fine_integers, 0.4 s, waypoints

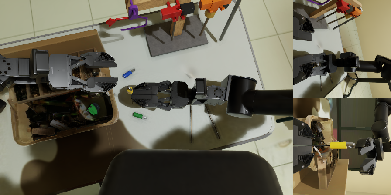R 330 19 96, 24 97 1, 97 -24 3, 3. L 376 67 216, -5 -90 -44, -97 14 -18, 29. Camera 156 24 780, 23 -5 -97, -23 -97 0
33047,1941,9650,-13623,-11076,-14099,284,37561,6698,21614,13468,-17408,10439,2891

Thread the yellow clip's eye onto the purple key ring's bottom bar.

34392,2217,9858,-14150,-10329,-14233,0,39876,6755,22447,14025,-17432,10181,2970
